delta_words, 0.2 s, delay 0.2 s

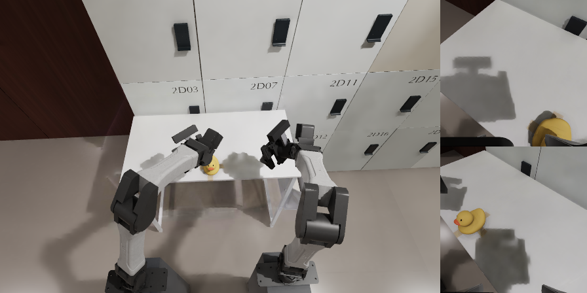R 168 832 534, -60 57 56, 68 -1 74, 74. L -130 857 528, -42 69 59, 80 -2 60, 74. Camera 987, -2 82 57, 100 3 0

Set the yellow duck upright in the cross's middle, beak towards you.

R right 0 tipaway 0 L left 4 up 10 near 7 tipaway 1 tipright 1
